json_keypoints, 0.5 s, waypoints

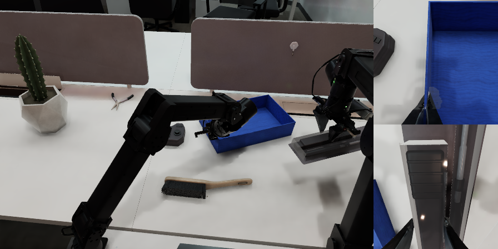R 348 -331 158, 1 -7 -100, -94 -34 1, 39. L 428 7 55, 58 27 -77, 41 -91 0, 3. Camera -276 26 698, 75 8 -65, 11 -99 0
{"right": {"points": [346.9, -322.2, 277.5, 376.0, -320.9, 157.4, 320.6, -341.0, 158.2]}, "left": {"points": [358.7, -24.9, 147.5, 432.9, -3.3, 55.0, 423.6, 17.3, 55.0]}}

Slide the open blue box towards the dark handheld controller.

{"right": {"points": [346.8, -322.1, 277.3, 357.6, -327.4, 157.5, 338.7, -334.3, 157.7]}, "left": {"points": [309.1, -51.2, 148.9, 376.5, -14.7, 56.0, 365.1, 1.8, 56.4]}}
